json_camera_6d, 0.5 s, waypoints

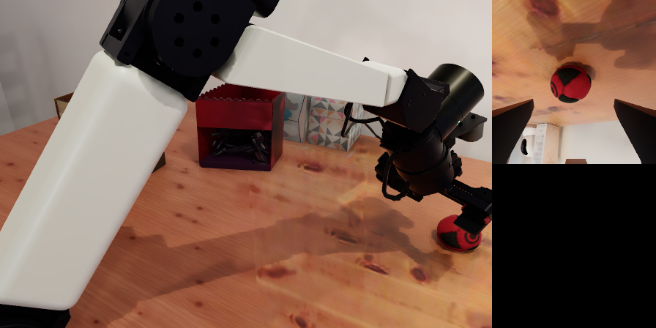R 284 68 556, 53 58 61, -47 -40 79, 87. Camera 394, 0 -88 -47
{"arm": {"position": [0.284, 0.068, 0.556], "rotation": [-0.704, 0.708, -0.055, -0.468, -0.403, 0.787], "gripper": 0.087}}

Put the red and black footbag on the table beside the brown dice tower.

{"arm": {"position": [0.296, 0.071, 0.558], "rotation": [-0.703, 0.709, -0.049, -0.471, -0.414, 0.779], "gripper": 0.088}}
